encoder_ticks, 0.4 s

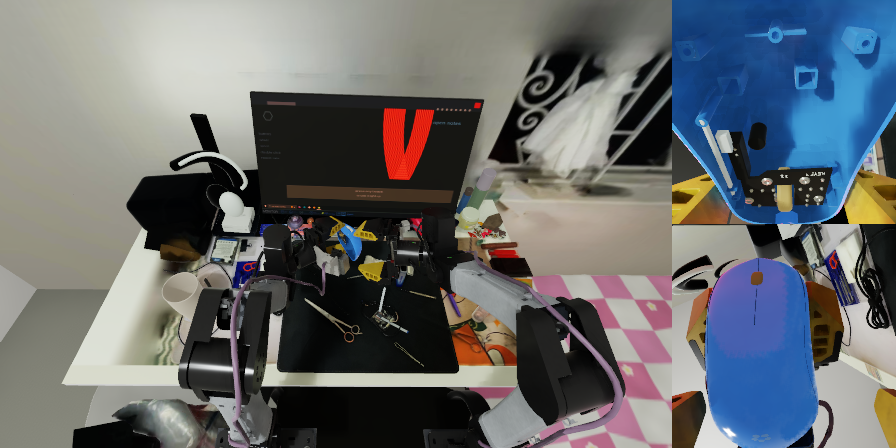R joints 14 96 58 8 -60 83, 367 17 211, 22 94 -25, -37 -16 -91, 90. L joints -4 100 45 47 52 75, 420 62 200, 56 -83 -8, -33 -14 -93, 57. Camera -52 77 812, 64 0 -77, 0 -100 1
2204,3140,2708,2138,1370,2988,90,2000,3186,2559,2588,2637,2906,57

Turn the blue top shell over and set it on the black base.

2225,3158,2737,2168,1411,3013,89,2000,3186,2559,2588,2637,2907,53
